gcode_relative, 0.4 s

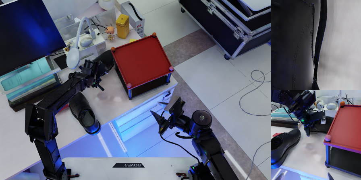R 246 -118 240, 59 77 -22, 78 -62 -10, 48. L 487 195 72, 56 6 -83, -59 -67 -45, 6. Camera -13 -40 908, 46 1 -89, 0 -100 -1

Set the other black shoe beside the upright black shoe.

T1 G91 G1 X0.0 Y0.0 Z0.0 A0.0 B0.0 C0.0 S46.4
T2 G91 G1 X0.0 Y0.2 Z-1.3 A0.2 B0.1 C0.1 S0.0
